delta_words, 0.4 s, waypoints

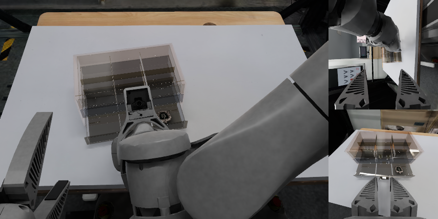R -39 525 294, -12 81 57, 98 0 21, 50. L -144 365 174, -4 35 94, 1 94 -35, 119. Camera 554, 3 82 57, 100 -3 0

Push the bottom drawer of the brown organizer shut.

R left 8 down 3 away 45 tipaway 0 open 2 L open 1
